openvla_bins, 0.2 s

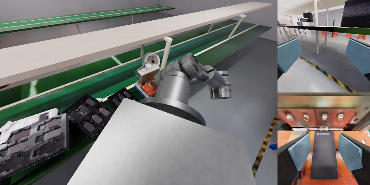R 150 -102 944, -41 0 91, 83 -42 37, 49. L -457 753 412, -92 -29 26, 39 -71 59, 82. Base. Head -67 50. Camera 784, 1 -65 -76

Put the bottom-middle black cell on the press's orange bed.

129 128 128 128 129 128 174 128 128 128 128 128 128 255 128 128 128 128 128
